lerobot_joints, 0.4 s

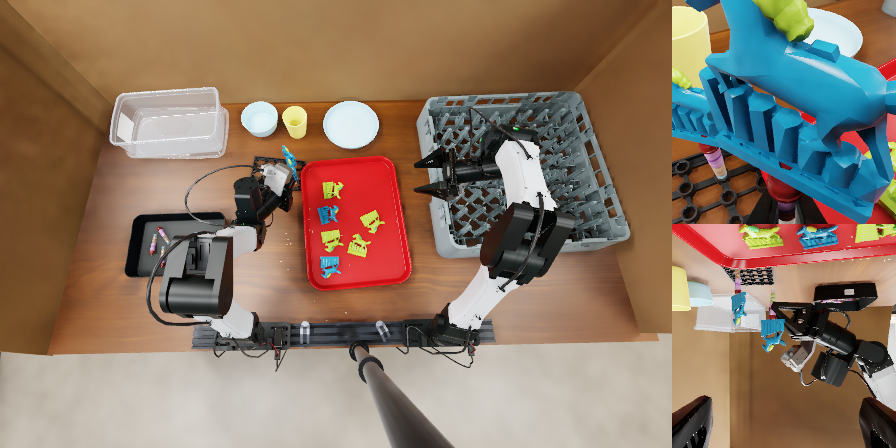R joints -15 117 98 -87 -62 73, 374 -187 198, 8 89 -45, -99 11 4, 67. L joints -2 102 36 41 27 13, 426 147 96, 78 -51 -38, -54 -84 2, 10. Camera 29 30 895, 31 -1 -95, -2 -100 0
{"right_j1.pos": -14.6, "right_j2.pos": 117.2, "right_j3.pos": 97.6, "right_j4.pos": -86.9, "right_j5.pos": -61.8, "right_j6.pos": 72.7, "right_grip.pos": 72, "left_j1.pos": -1.9, "left_j2.pos": 102.0, "left_j3.pos": 35.7, "left_j4.pos": 40.9, "left_j5.pos": 27.2, "left_j6.pos": 12.5, "left_grip.pos": 10}

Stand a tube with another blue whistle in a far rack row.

{"right_j1.pos": -14.6, "right_j2.pos": 117.2, "right_j3.pos": 97.5, "right_j4.pos": -86.9, "right_j5.pos": -61.8, "right_j6.pos": 72.7, "right_grip.pos": 73, "left_j1.pos": 1.3, "left_j2.pos": 109.6, "left_j3.pos": 40.8, "left_j4.pos": 44.9, "left_j5.pos": 25.1, "left_j6.pos": 11.7, "left_grip.pos": 4}
